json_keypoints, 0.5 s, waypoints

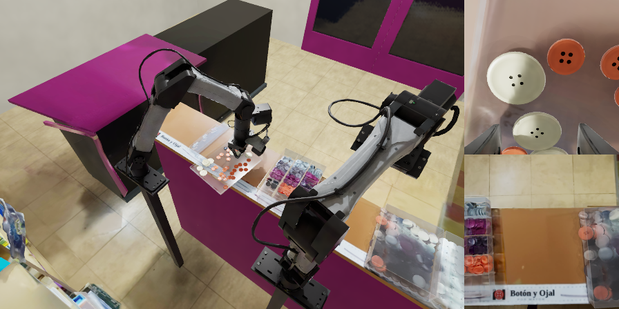R 277 -357 323, 49 0 -87, 0 -100 0, 98. L 303 78 19, -2 2 -100, -98 -19 1, 45. Camera -280 -312 827, 52 38 -76, 60 -80 0
{"right": {"points": [218.6, -357.1, 427.8, 276.9, -297.5, 323.2, 277.0, -415.7, 322.7]}, "left": {"points": [305.6, 76.2, 138.7, 271.7, 72.3, 19.2, 335.2, 84.4, 18.3]}}

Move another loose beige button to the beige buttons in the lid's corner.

{"right": {"points": [218.7, -357.1, 427.8, 277.0, -297.5, 323.2, 277.2, -415.7, 322.8]}, "left": {"points": [305.3, 75.6, 126.0, 267.8, 75.3, 7.4, 332.1, 87.6, 5.1]}}
